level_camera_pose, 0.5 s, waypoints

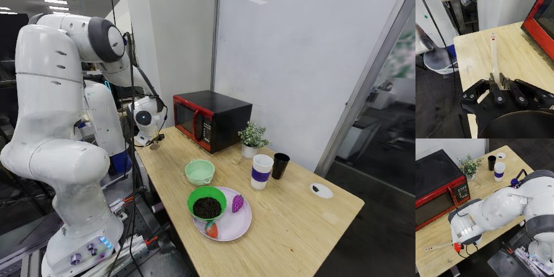R -346 539 878, -16 76 64, 97 -2 26, 22. Camera 606, 0 51 86, 100 0 0
R413635470484576564597498526022

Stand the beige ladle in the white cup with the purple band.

R414632466484577562597500525000
